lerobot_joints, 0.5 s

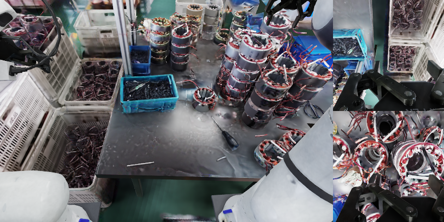R joints 33 5 -53 -93 4 96 -6, 549 -482 429, 0 -1 -100, 26 97 -1, 88. L joints 1 -62 9 -161 5 126 3, 349 356 383, 45 -3 -89, -1 100 -4, 88. Camera -105 -1 719, 65 -6 -76, -6 -100 3
{"right_j1.pos": 32.5, "right_j2.pos": 4.8, "right_j3.pos": -53.0, "right_j4.pos": -93.0, "right_j5.pos": 3.5, "right_j6.pos": 96.1, "right_j7.pos": -6.5, "right_grip.pos": 100, "left_j1.pos": 0.8, "left_j2.pos": -62.1, "left_j3.pos": 9.2, "left_j4.pos": -160.7, "left_j5.pos": 4.6, "left_j6.pos": 125.8, "left_j7.pos": 3.3, "left_grip.pos": 100}

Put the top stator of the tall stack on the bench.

{"right_j1.pos": 32.4, "right_j2.pos": 5.7, "right_j3.pos": -53.7, "right_j4.pos": -91.3, "right_j5.pos": 5.1, "right_j6.pos": 94.6, "right_j7.pos": -6.7, "right_grip.pos": 100, "left_j1.pos": 0.8, "left_j2.pos": -62.1, "left_j3.pos": 9.2, "left_j4.pos": -160.7, "left_j5.pos": 4.6, "left_j6.pos": 125.8, "left_j7.pos": 3.3, "left_grip.pos": 100}
